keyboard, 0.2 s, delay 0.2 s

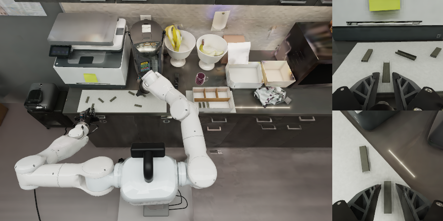R -148 1147 769, -34 90 29, 65 0 76, 21. L -471 1152 628, 2 37 93, 100 0 -2, 20. Camera 1167, 2 88 48, 100 -2 0

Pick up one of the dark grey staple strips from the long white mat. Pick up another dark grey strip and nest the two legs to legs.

R> f2 x6 L> f2 x5
